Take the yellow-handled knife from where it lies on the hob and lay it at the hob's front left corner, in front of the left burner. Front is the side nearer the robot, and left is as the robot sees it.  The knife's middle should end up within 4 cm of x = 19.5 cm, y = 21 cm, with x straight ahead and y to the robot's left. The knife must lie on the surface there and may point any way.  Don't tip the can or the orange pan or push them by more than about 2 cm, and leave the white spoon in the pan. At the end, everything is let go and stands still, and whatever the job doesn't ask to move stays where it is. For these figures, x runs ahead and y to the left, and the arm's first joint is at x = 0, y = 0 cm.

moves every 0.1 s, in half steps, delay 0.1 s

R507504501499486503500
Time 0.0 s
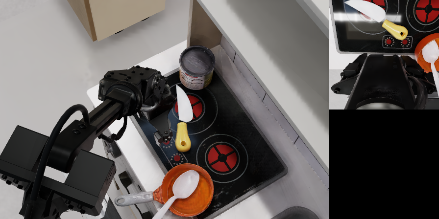C565 R499704335509600500446504584051

R520508498498472504500
R522510499498470504500
R526512497498472504500
R526512497499472503500
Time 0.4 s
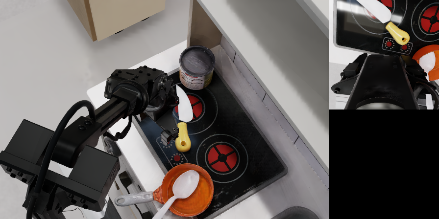C565 R501705335506600500429504570051

R527510499499472503500
R525510500499474503500
R523510501500478500500
R520508498500482500500
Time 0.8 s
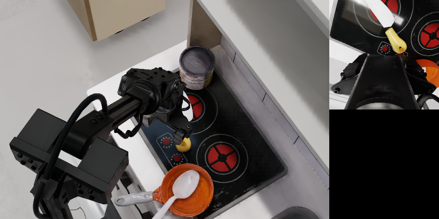C565 R504707335503600499415503552051

R518508499501482502500
R519508501503482501500
R521510500502482499500
R515506498502490499500
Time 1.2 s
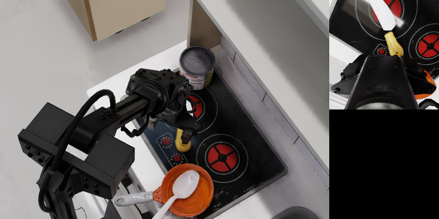C565 R506708335502600499408502540051

R511502499
R509500500
R507500501
R507500501
R509500500
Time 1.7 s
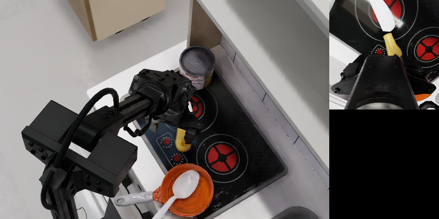C565 R507709335501600499407502536051

R506500499
hold
hold
hold
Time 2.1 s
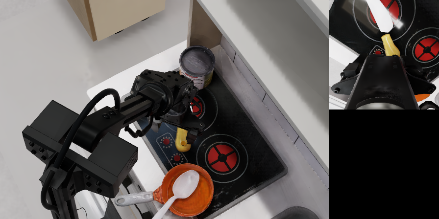C565 R508709335502600500407502536051

hold
R508508498498488501500
R513516499498474501500
R516526500498472501500
R512532500499472503500
R506534499499478503500
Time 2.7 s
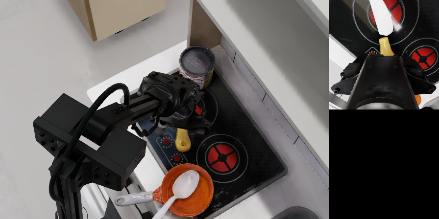C565 R511712335502600500402502518051

R503532498498486501500
R501526497498492501500
R499520498
R499510498498500501460
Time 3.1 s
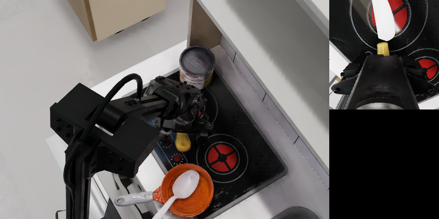C565 R512717335501600500400501508051

R498506497498500501460
R499502498500500500463
R499502498500500500475
R499502498500500500475
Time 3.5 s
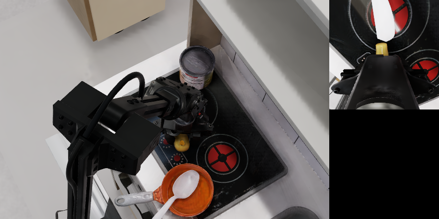C565 R512718335501600500400501508026

R499502498500500500475
R498490501500496500490
R495480503500492500490
R489472504498484501490
R484466504498476501490
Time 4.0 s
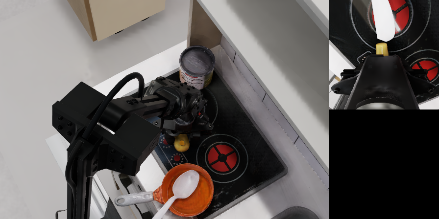C565 R511717335500600499400500505026

R482468508502470499490
R482472513502468499490
R478478510500470500490
R478482510500470500490
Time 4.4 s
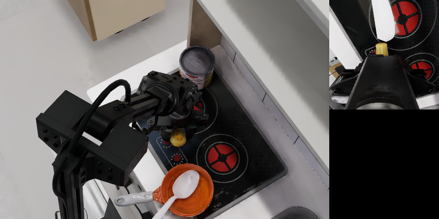C565 R509712336500600500401500485026

R485488506500480500490
R493494504500494500490
R497496502
R497496502
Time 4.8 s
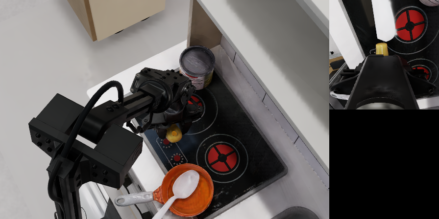C565 R507711337500600500403500475026

R497496502
R496496500
R498496501
hold
hold
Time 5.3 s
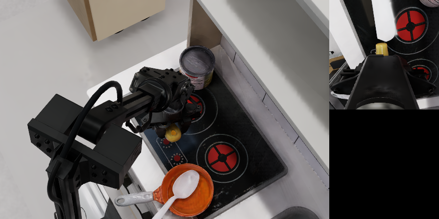C565 R506711337500600500403500475026

hold
R489498504500484500490
R478496510500468500490
R473500513500460500490
R475504512500460500490
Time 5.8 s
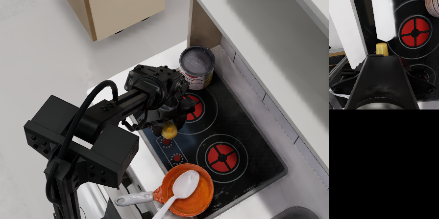C565 R504710338500600500408500461026

R476512511500462500490
R475520509500462500490
R479532507500466500490
R481544506498472501490
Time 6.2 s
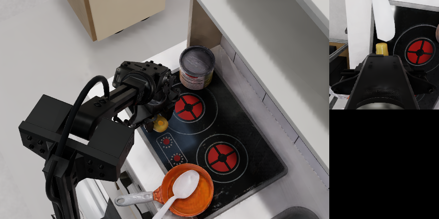C565 R499711342500600502422501437026

R488540500498486501490
R491532496
R496520493498498501515
R497512495498498501515
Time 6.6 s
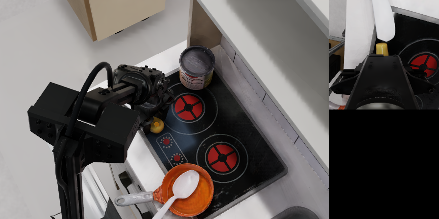C565 R498717343500600503428502431026

R499506494497498499512
R500506496
R497506495
R498506497
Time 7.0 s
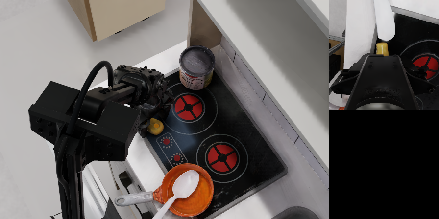C565 R497717343500600502428502430039

R500504496
R498486497498500501511
R500470500500500500511
R500448500500500500506
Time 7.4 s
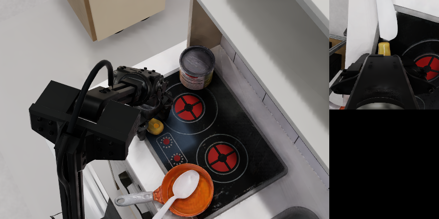C565 R497717342500600500429500430047

R502428503
R501426506
R502430508
R501458506
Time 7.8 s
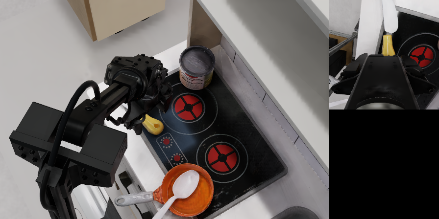C565 R496707341499600499429498430050

R503482505
R501494502
R501494502
R501494502
R501494502
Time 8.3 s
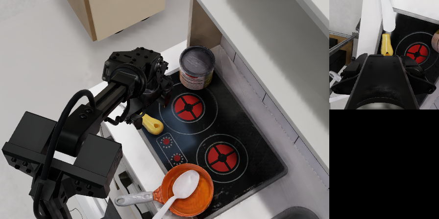C565 R497702341499600500429499430050

R499496503
hold
hold
hold
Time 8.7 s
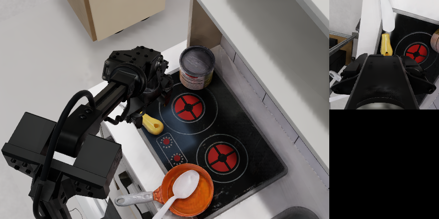C565 R497702342499600500429500430050

hold
hold
hold
hold
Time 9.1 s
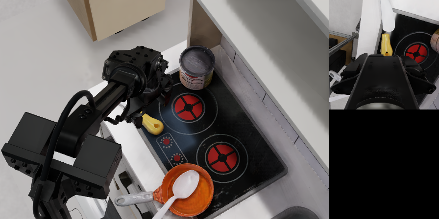C565 R497702342499600500429500430050

hold
hold
hold
hold
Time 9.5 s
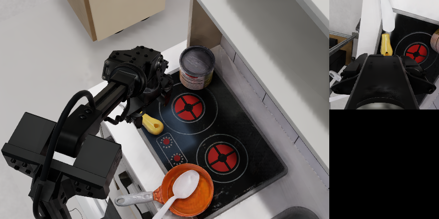C565 R497702342499600500429500430050

hold
hold
hold
hold
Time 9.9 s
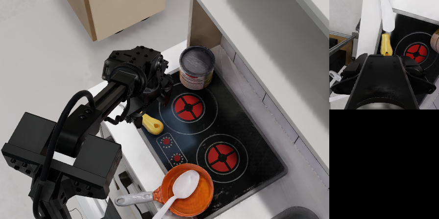C565 R497702342499600500429500430050

done
